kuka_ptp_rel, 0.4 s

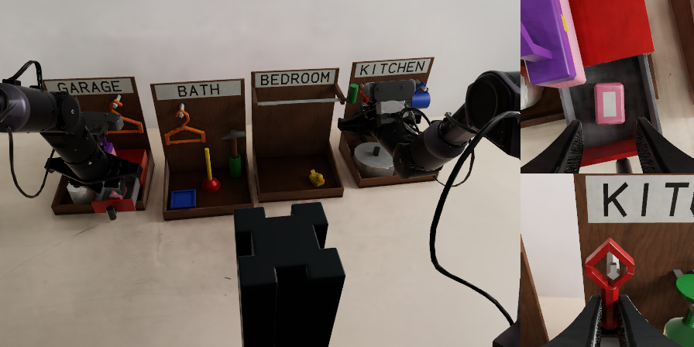R joints -7 123 -61 -4 -48 2, 564 -282 148, 98 8 -17, 8 -100 0, 10. L joints -10 110 -71 -3 36 4, 426 238 82, 33 -6 -94, -17 -99 0, 37. Camera -132 -8 579, 76 -5 -65, -7 -100 0

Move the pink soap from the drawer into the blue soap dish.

R: PTP_REL {A1 -0.07, A2 1.16, A3 -2.21, A4 -0.12, A5 1.09, A6 0.14}
R: GRIP(0.0)
L: PTP_REL {A1 0.23, A2 3.30, A3 -0.22, A4 -0.90, A5 -2.00, A6 0.86}
L: GRIP(37.6)
